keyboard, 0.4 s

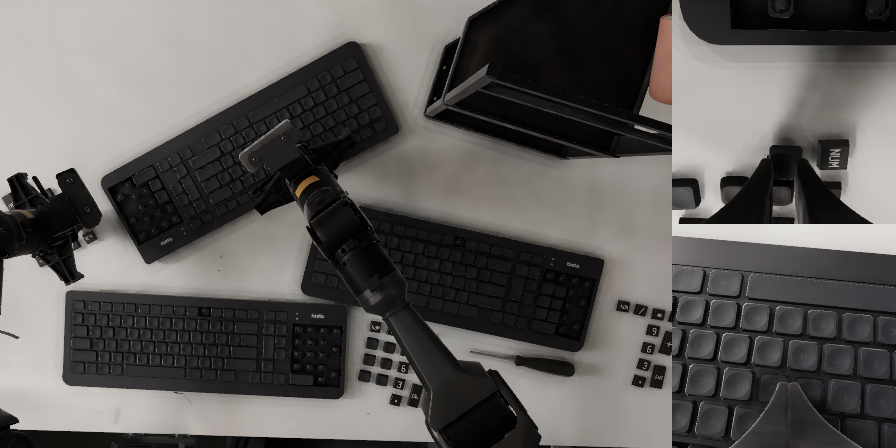R -82 847 23, -33 84 43, 80 0 60, 0. L -410 852 -87, 0 100 -3, 46 -3 -89, 14. Camera 872, -2 99 -10, 100 2 0

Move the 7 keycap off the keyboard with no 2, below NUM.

L> x6
